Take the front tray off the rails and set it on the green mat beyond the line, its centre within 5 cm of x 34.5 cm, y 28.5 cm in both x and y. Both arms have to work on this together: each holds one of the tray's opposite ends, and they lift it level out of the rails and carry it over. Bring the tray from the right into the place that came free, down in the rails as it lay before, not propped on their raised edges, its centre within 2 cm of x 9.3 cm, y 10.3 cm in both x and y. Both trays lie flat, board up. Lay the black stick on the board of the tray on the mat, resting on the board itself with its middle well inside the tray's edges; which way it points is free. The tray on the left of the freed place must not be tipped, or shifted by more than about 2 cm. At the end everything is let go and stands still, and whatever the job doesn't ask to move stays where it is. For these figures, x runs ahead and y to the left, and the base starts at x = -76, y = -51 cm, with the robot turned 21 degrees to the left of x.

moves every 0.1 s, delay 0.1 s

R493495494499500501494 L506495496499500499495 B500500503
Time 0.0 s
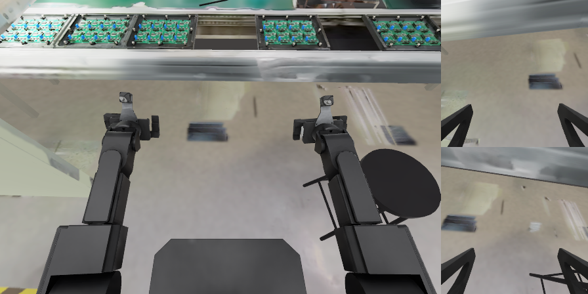C560 R574630349510552585599485498099e580607231 L433626351488549586599515505100e430607232

R487489489498500501494 L514492491497500498494
R478482484498500502484 L521482489498501498484
R472479481497500503488 L526481485498501497488
R470478482499499503495 L530483485498502497495
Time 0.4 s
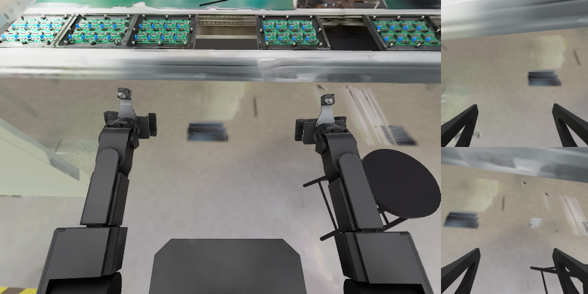C560 R570626344510557582599487497084e578607229 L435622348488554584599514505084e430607231

R471477483499499503488 L530483485498502496488
R472479481497500503488 L528482485497501497488
R472478482499500503494 L528482485498501497494
R471477482499499503488 L530481486498502496488
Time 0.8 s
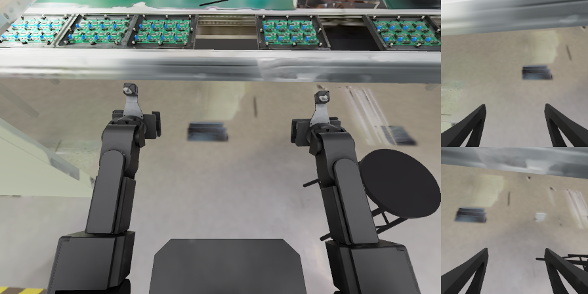C560 R561618337508561579599490498068e573609225 L444616343491559580599511503068e435608229

R472479480497499503488 L529482484497501496488
R473478482498500503494 L527481486498501497495
R472478482499500504489 L529482485498502496489
R471478481498499504489 L527482484497501496488
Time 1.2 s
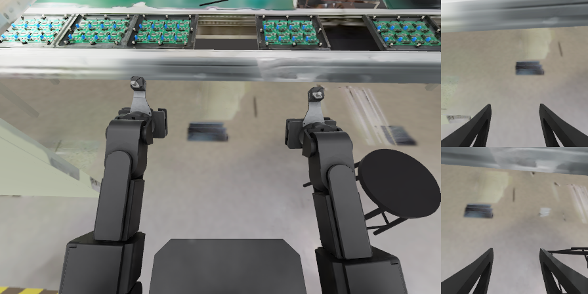C560 R552611330506565576600493498053e567610223 L453609337494564577600508501053e440609229

R474479481498499503494e491501500 L526482485497501497494
R475479483499500503488e494501502 L527482487499501496488
R478482485499499502488 L523483489499501497488e508501504
R481485487499499502494 L521485490499501497494e504500505
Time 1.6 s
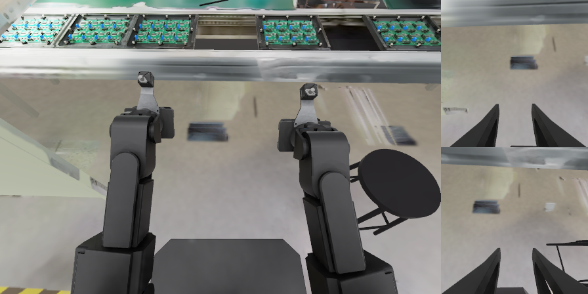C560 R543604323504568573600496499034e562610223 L461603332497568573600504501034e444610230

R484488489499500502500 L516486493500501499500
R485490491499500503500 L511488495500500499500
R489493492499500502494e501500504 L511488497501501498494
R490494493499500502494e504500505 L512488499501501498494
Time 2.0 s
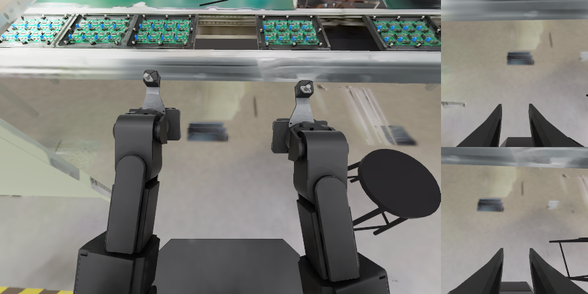C560 R537599319502570572600499498030e559611223 L465601328498571571600503500030e445610231

R493494495 L511489499e500500508
R496494497 L511490500501500498500e499499508
R495494496 L509491499
R493494496499500501500 L505491499
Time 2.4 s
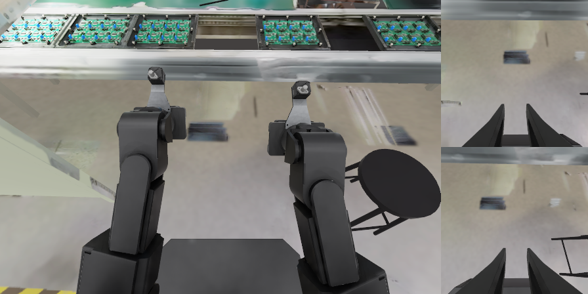C560 R535598317501571571600499499025e559611224 L469599327500572570600501499025e446610232

R493494497e500500506 L505492499
R494495499e502500505 L504494500
R497495502 L503495501
R502497502 L503496501
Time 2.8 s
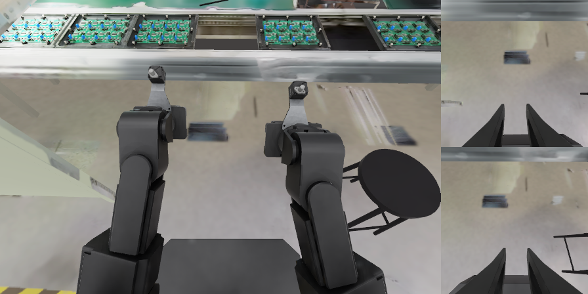C560 R533597315500572569600501499025e559611225 L469598326500571570600501499025e446610233

R502497502 L503496501
R501497502 L502496501
R500497501 L502497501
L502499501
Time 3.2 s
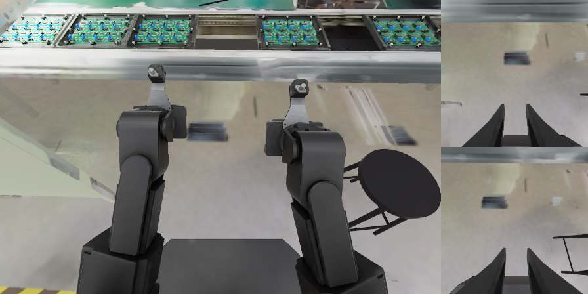C560 R533597316500571570600501499025e559610225 L469597326499571571600502499025e446610233

L502500500
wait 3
B505502500
B509505500
B514507500
B517509500
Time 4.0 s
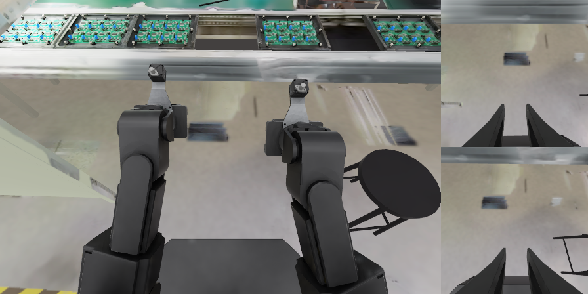C560 R533596316501571570600500499025e559610226 L469596327500571571600501499025e446610234

B519510500
B519510500
B519510500
B519510500
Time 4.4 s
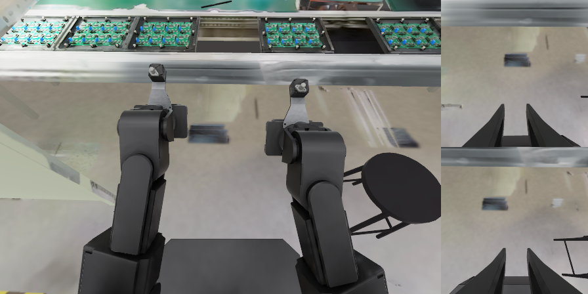C560 R533597318501571570600500499025e559611228 L469597329500571571600501499025e446610236

B519510500
B519510499
B518510499
B518510500
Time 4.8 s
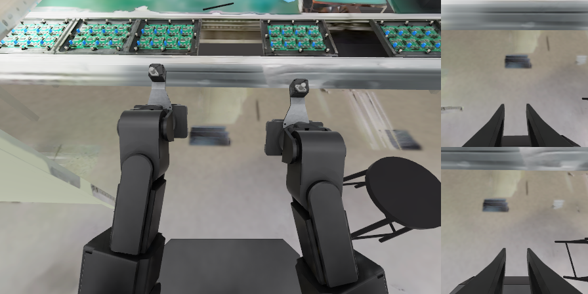C560 R532595316501571570600500499025e558609226 L469595327500571571600501499025e446608234

B518510500
B519510500
B519510500
B519510500
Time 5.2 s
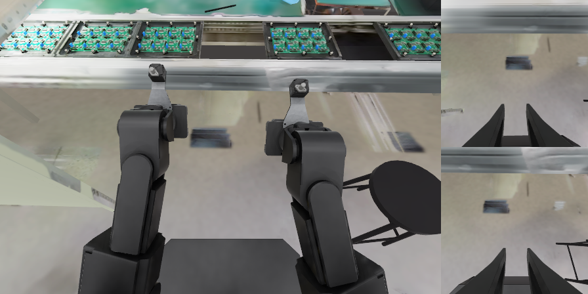C560 R533595317500571570600500500025e560609227 L469595327499571571600501500025e447609234

B519510499
B519510499
B519510500
B519510500
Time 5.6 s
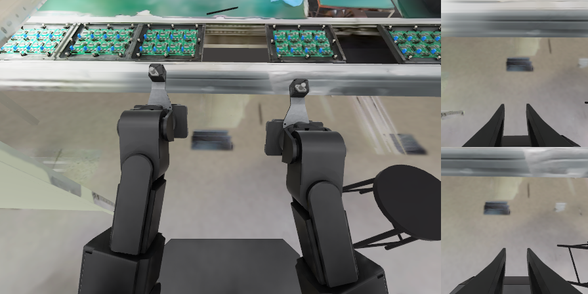C560 R534596317501571570600500499025e559610227 L470596328500571571600501499025e447609235

B519510500
B518510499
B518510499
B518510500
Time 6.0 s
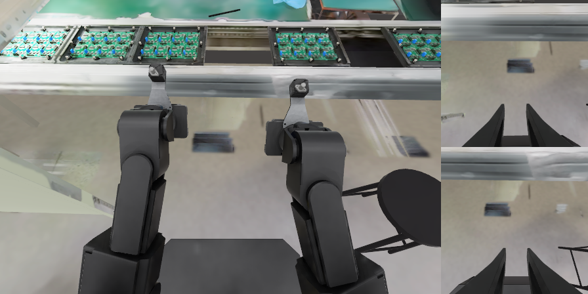C559 R531594317500571570600500499025e557608227 L467594328500571571600501500025e444607235

B518510500
B519510499
B519510500
B519510500
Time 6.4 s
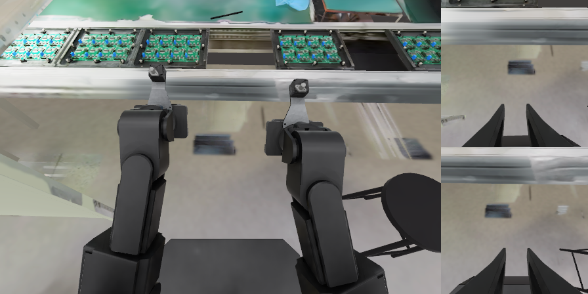C559 R535595319501571570600500498025e560609229 L471595330500571571600501499025e448608237

B519510499
B519510499
B519510499
B519510499
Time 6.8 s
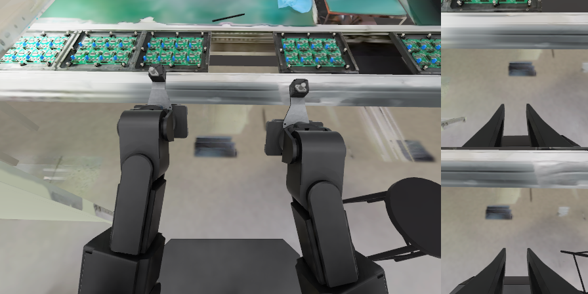C560 R535595316500571570600500499025e561609226 L471595326499571571600501500025e449608233

B519511500
B519511500
B519511500
B518510499
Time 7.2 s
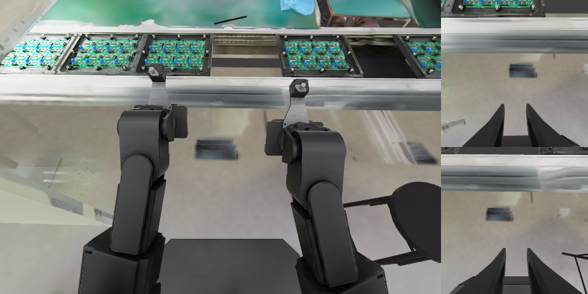C560 R532596318500571570600500500025e559610228 L469596328499571571600501500025e446609235

B518510499
B518510499
B519510499
B519510500
